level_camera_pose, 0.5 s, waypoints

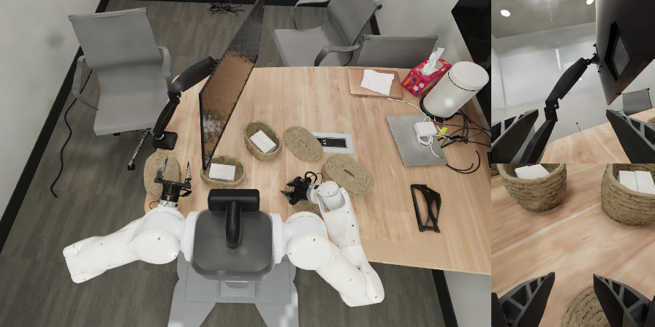R 196 1137 457, -57 71 41, 61 3 79, 43. L -271 998 517, 20 -36 91, 96 26 -11, 79. Camera 1204, 1 89 46, 100 -1 0
R549784364443571541561503579043 L432750379520464591596526489079

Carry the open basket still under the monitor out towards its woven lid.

R507773391433570524536502593042
